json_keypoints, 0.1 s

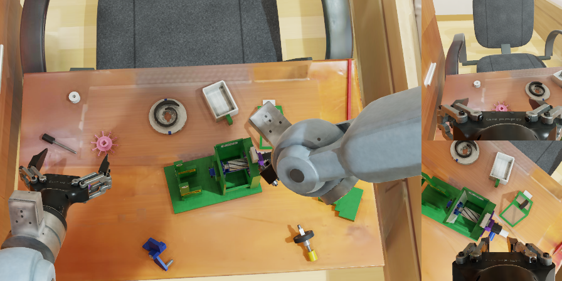R 382 -131 101, 26 3 -97, 62 -78 14, 30. L 408 210 131, 79 -13 -60, -15 -99 2, 104. Camera 102 -2 1099, 31 -2 -95, -5 -100 0
{"right": {"points": [351.6, -134.4, 216.8, 367.0, -111.5, 97.3, 397.9, -150.5, 104.4]}, "left": {"points": [313.7, 225.4, 202.8, 398.9, 148.4, 131.9, 417.6, 270.6, 129.5]}}

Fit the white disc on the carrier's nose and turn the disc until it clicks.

{"right": {"points": [338.3, -143.3, 210.9, 359.8, -121.6, 92.1, 395.5, -156.1, 103.1]}}
